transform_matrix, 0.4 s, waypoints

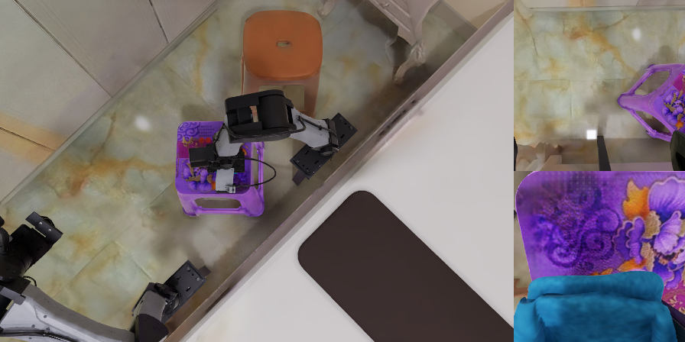R 184 -70 559, 4 4 -100, 69 72 6, 70. L 272 353 995, 48 -1 -88, 1 -100 2, 98. Camera -46 16 1747, 12 -12 -99, -70 -71 0
right matrix: -0.726 0.687 0.038 0.184 0.688 0.725 0.044 -0.070 0.003 0.058 -0.998 0.559; gripper: 0.070
left matrix: 0.879 0.010 0.476 0.272 0.017 -1.000 -0.010 0.353 0.476 0.017 -0.879 0.995; gripper: 0.098

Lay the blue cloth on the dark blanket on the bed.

right matrix: -0.708 0.706 -0.009 0.172 0.707 0.708 -0.009 -0.084 0.000 -0.013 -1.000 0.563; gripper: 0.065
